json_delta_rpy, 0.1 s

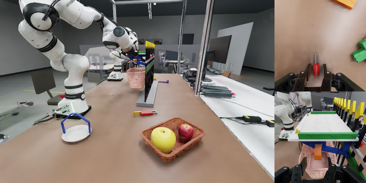R 352 -177 390, 7 88 -46, 100 -5 5, 52. L 368 473 13, 0 1 -100, 90 43 0, 33. Camera 556 -1301 454, -14 94 -32, 99 14 0

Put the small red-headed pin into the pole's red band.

{"left": {"grip": 0.35}}
